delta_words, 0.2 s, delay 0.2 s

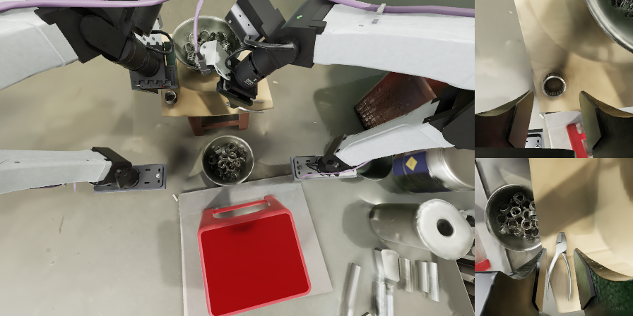R 6 427 283, -58 81 4, 2 -3 100, 34. L -179 416 305, 5 89 45, 100 -6 1, 59. Camera 740, 4 97 25, 100 -4 0

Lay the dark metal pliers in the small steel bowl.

R right 1 down 19 away 3 tipnear 2 cw 2 tipright 3 close 1 L left 1 down 27 tipnear 5 ccw 1 tipleft 4 close 1
